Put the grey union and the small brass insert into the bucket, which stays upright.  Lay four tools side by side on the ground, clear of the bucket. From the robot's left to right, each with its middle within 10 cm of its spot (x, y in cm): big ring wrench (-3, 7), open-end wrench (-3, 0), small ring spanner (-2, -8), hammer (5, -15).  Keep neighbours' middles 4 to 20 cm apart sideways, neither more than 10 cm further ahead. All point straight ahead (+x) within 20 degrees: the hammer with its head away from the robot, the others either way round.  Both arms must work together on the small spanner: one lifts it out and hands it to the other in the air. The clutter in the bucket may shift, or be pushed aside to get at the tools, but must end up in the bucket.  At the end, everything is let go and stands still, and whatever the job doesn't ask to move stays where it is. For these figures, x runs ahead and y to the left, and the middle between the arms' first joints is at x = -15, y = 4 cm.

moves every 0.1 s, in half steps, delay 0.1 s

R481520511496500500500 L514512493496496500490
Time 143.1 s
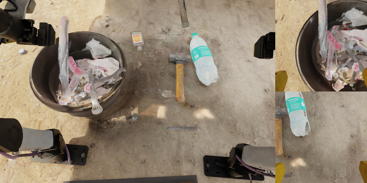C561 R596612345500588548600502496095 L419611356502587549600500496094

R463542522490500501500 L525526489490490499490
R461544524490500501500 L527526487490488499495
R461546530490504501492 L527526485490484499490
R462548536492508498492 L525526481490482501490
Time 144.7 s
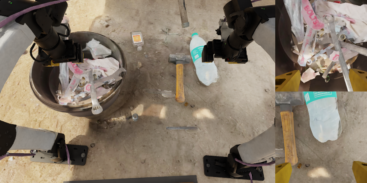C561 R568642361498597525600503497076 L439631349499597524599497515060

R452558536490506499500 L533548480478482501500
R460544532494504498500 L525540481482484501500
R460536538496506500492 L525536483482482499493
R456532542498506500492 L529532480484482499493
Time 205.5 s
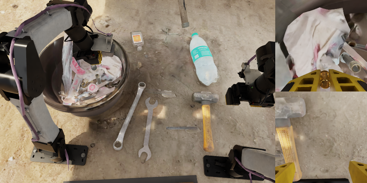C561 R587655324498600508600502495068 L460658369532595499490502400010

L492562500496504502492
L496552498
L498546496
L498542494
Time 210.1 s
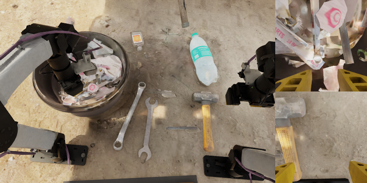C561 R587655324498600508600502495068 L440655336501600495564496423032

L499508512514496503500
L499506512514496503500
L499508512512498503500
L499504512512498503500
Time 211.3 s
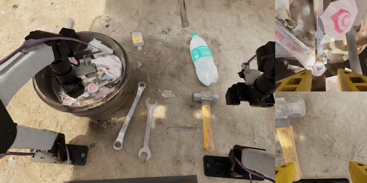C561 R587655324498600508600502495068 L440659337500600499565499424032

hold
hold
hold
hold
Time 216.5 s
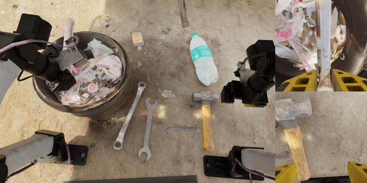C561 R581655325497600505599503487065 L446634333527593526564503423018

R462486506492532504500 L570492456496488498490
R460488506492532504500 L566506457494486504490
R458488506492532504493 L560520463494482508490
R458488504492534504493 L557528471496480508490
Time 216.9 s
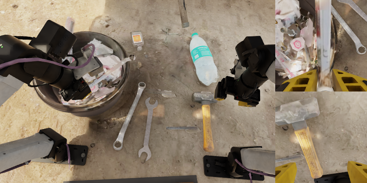C561 R576653326497600502597504474063 L460631323531593522559499420018

R458486504490534505500 L559538477499478510490
R458486504490534507500 L561548483500478508490
R458488504490534507500 L565552487504480506490
R458488502490532505500 L568552491506480502490
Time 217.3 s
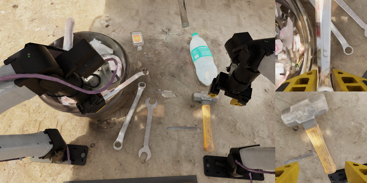C561 R569652327495600499592504461058 L470637314526595516559498420018

R458488502490532505493 L572554492508482500490
R458486502490532505493 L574556494510484497490
R458488502490532505500 L576558494510484497490
R456488500490532505500 L576558494510486495490
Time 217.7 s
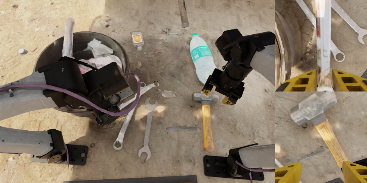C561 R563651328492600497586505449052 L480645309522596515561498421018

R456488500490532505500 L578558494512486495490
R458488500490532505500 L576560494512488495490
R456490500490532505493 L576560492512490493490
R456492496488530505493 L576562492512490493490
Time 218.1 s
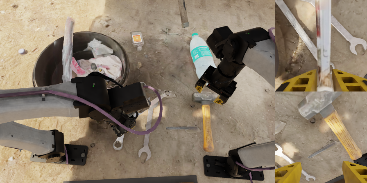C561 R557650329489599494578505438050 L490654305521597515562499421018

R454494494488530503500 L576562490512490493490
R453496490490526503500 L580556498512492493490
R455498486492524502500 L576546504512492493490
R461498488494520502500 L571534512514492491490
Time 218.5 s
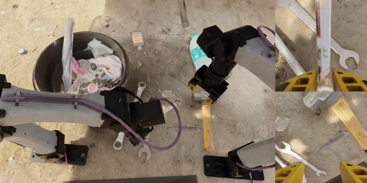C561 R550649328487599492570503429045 L500664301520597515562499422018

R468498492494518502500 L567518513513492489490
R478500497496512502500 L551506513513494489490
R482502497498508500500 L543502516514494491490
R482502497 L537502518512494493490
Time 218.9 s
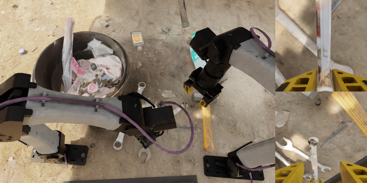C561 R546650326486598490565502424045 L508668301521597516563499422018

R482504495 L537504518512496495490
R486504495 L535504518512496495490
R488506495 L531504518512496497490
R490506493 L529504519512496497490
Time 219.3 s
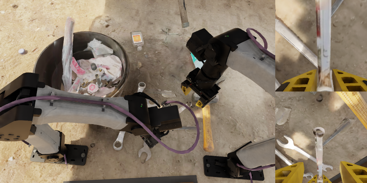C561 R543650326485598491564502424045 L512668301522596516563498423018

R490508491 L527506519512496497490
R492508490 L523506517512496497490
R495508490 L519504517512496497490
R498506492 L515502515512496497490
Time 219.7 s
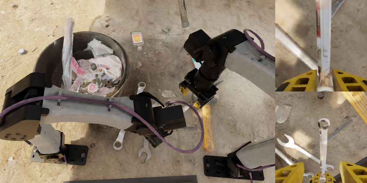C561 R542650325485598491564503423045 L514669302522596516563498423018

R500506494 L513502515512496497490
R500506494 L511502515512496497490
R500506494 L511504515512496497490
R500504494 L511504515512496497490
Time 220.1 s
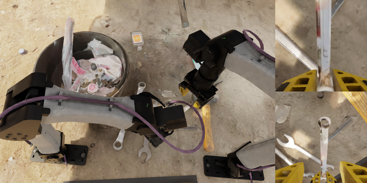C561 R542650325485598491564502423045 L515668302522596516563499423018

R500502496 L509502514510496497490
L507500510506498498490
L504500504
L502500502
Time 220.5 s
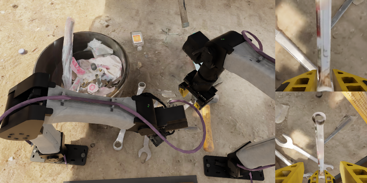C561 R542651324486598490564502423045 L516669304523595521564501424018

hold
hold
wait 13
R502506504496498506500
R504514508493498510500
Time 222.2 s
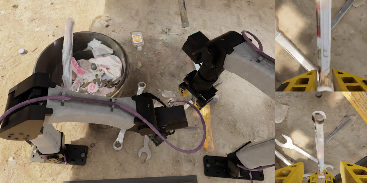C561 R542651324486598490564501423045 L516669304523595521565501424018

R505520512491496512500
R507526516489494513500
R498542508491494510495
R492552502492496506495
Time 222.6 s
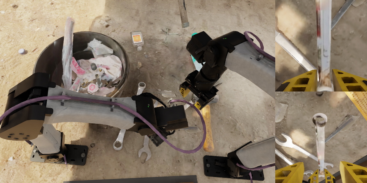C561 R542653325480597486564502424044 L516669304523595521565501424018

R488554497496496504500
R488540505
R488534507
R488530507
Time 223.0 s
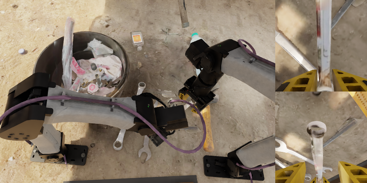C561 R542660324479596484565501424041 L516669304523595521565501424018

R490530503
R492528502
R492524502
R492522502
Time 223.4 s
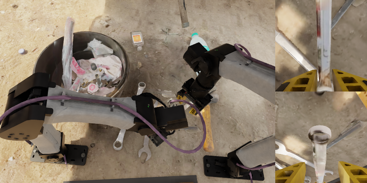C561 R541663324478596485566503425041 L516669304523595521565501424018

R494522500
R496518500
R498512502
R498506502496502498460
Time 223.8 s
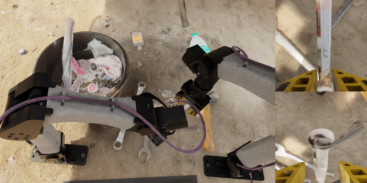C561 R540665324478596485566503425041 L516669304523595521565501424018

R498504502496502498460
R498504502496502498483
R500504502496500498487
R500504500496498498487
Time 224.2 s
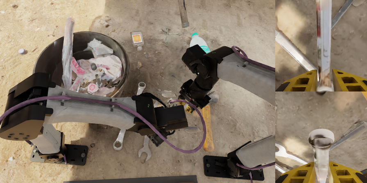C561 R540665324478596485565503424015 L516669304523595520565501424018

R500504502496498498487
hold
hold
hold
hold
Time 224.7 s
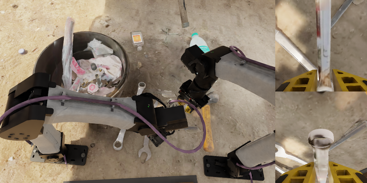C561 R540666324478596483565502424015 L516669304522595520565501424018

hold
hold
hold
hold
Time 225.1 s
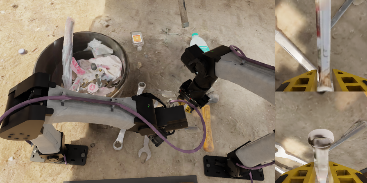C561 R540665324478596483565501424015 L516669304523595520565500424018

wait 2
L500500500502500500527
L500500500502500500527
L500500500502500500521
hold
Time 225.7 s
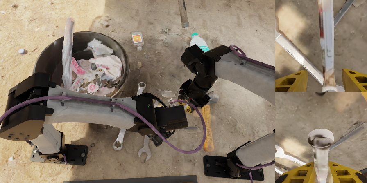C561 R540665324479596483567501425015 L516669304523595522564502423043

L498500496
L498500496
L498502496
L498502496
L490472491
L483444485
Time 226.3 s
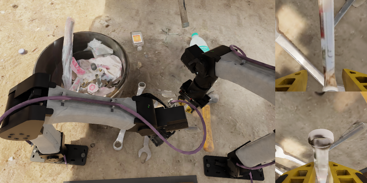C561 R540665324479596483567501425015 L516669304523595522564502423043

L483442487
L470430494
L448430501
L438438503
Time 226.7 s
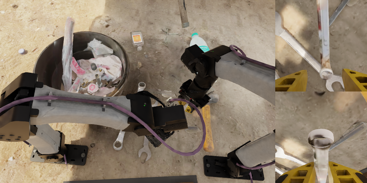C561 R540665324479596483566501425015 L514662302524595522564501423043

R492504500500492502490 L424448508
R484508499500484502490 L413462512498498506500
R484510501500480502490 L415478516498498508500
R474512501500470502490 L413478516496500508500
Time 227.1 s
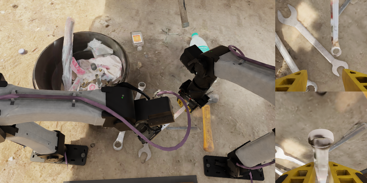C561 R540667324480596482567500426015 L505652303526594522565500424043

R470510504502464502490 L413476512496504508500
R470510504502464502490 L418480510496504508500
R472512503502462502490 L416478508496506506500
R474514503502458502490 L412478508496506508500
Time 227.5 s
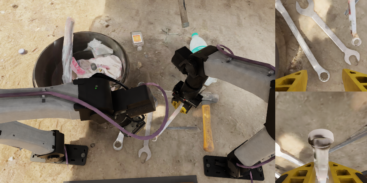C561 R535669324482596478577500437015 L493647306526594523566500425043

R476512505502462502490 L418482506496506508500
R474514503502456502490 L420480504496506508500
R470516504504452500490 L418482504494506508500
R466520502502446500490 L436492501494506508500
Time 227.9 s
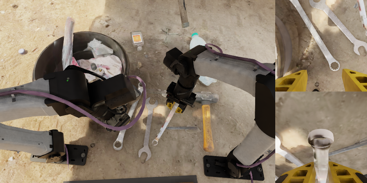C561 R531671325485596476587501452015 L482643309526594524567501425043

R466522500502444500490 L460500494494506508500
R474534501500448500490 L479508489494508508500
R478542499500452498490 L490510491494506506500
R488546501500466498490 L492510492494506504500
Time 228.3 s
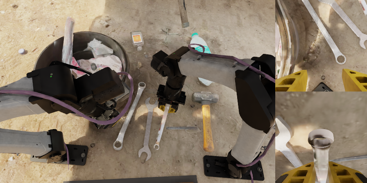C561 R524676325491596473597502474015 L477641310525594524566502425043

R494546500502478500490 L494508492494504504500
R500528504504486500490 L494506494496504504500
R504516500502490500490 L496502496
R508512494500492496516
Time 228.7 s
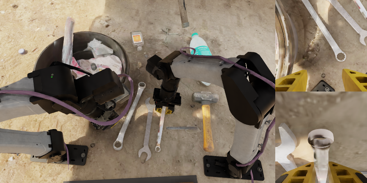C561 R522681326492596473599503483015 L476642308524595522564501424043

R510512492498494496516
R512510491498494496514
R512510491498494496500
R510510492498496496500
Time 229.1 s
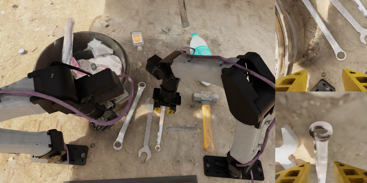C561 R522681326492596473599504485029 L476642308523595521564501423043

R506508494
R504506496
hold
R506470500
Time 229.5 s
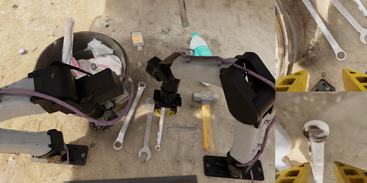C561 R523682325494596472599502486029 L476642308523595521564501423043

R508440500
R508430502
R524416505
R546410506
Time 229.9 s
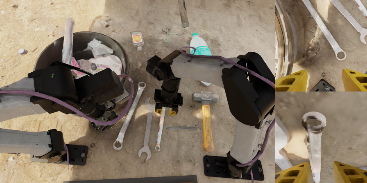C561 R524679324495595471599501487029 L476642308523595521564501423043

R564408503
R556424505
R564436501508498500500
R572446498512496499500
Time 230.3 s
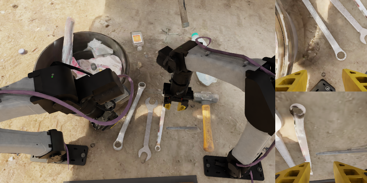C561 R531669325494596472599502487029 L476642308523595521564501423043

R588446500516496499500
R576454498512498497500
R576462498516496497500
R580472498518494497500
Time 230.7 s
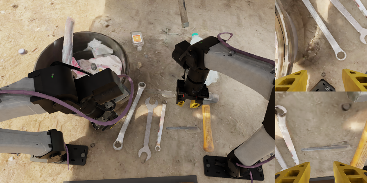C561 R542662325495598479599503488029 L476642308523595521564501423043

R596472497524496497500
R576472504522496499500
R574474506526494499500
R575478508526492499500
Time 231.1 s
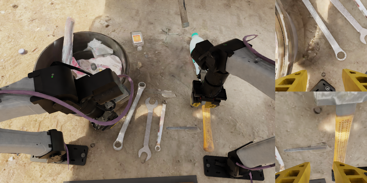C561 R555660324496599487599503489029 L476642308523595521564501423043

R580480506526494497500
R571478510526494499500
R543482512520494499500
R537486510518494499500
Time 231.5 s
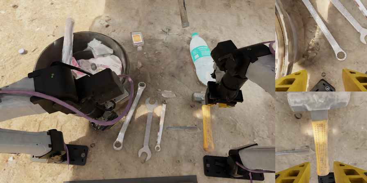C561 R566657324497600497600502491029 L476642308523595521564501423043

R533488510516494499500
R536486508518498499500
R530486508516498499500
R526486509516498501500
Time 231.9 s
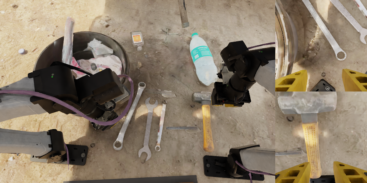C561 R571657324498600501600502494029 L476642308523595521564501423043

R522488509514498501500
R522488509514500501500
R520488509514500501500
R520488509514500499500
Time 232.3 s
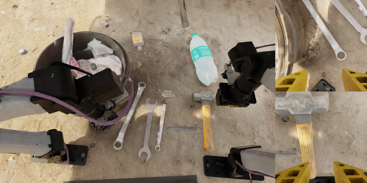C561 R574656324498600504600502495029 L476642308523595521564502423043

R514488509512500499500
R508490510510500499500
R507490510510502501500
R507490510510504501500
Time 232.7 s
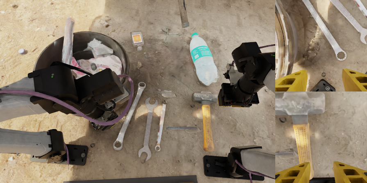C561 R576656324499600505600501496029 L476642308523595521564502423043

R505490510510504501500
R504490508508504502500
R502492506508502502500
R502494504
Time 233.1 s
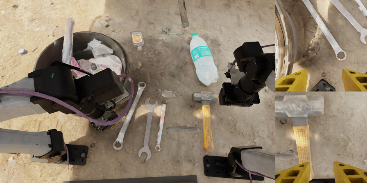C561 R576655324499600508600502495029 L476642308523595521564502423043

R500498504
hold
hold
hold
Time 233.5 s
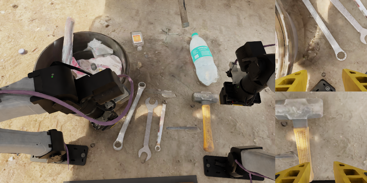C561 R577655325498599510600502495029 L476642308523595521564502423043

hold
hold
hold
hold
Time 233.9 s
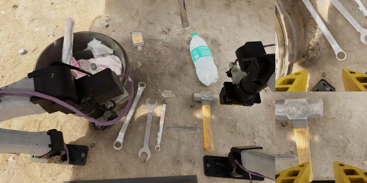C561 R577655325498599510600502495029 L476642308523595521564502423043

hold
hold
hold
hold
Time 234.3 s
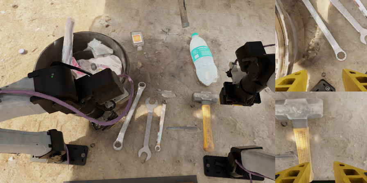C561 R577655325498599510600502495029 L476642308523595521564502423043

hold
hold
hold
hold
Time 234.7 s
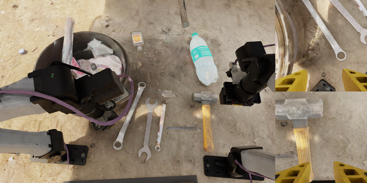C561 R577655325498599510600502495029 L476642308523595521564502423043

done
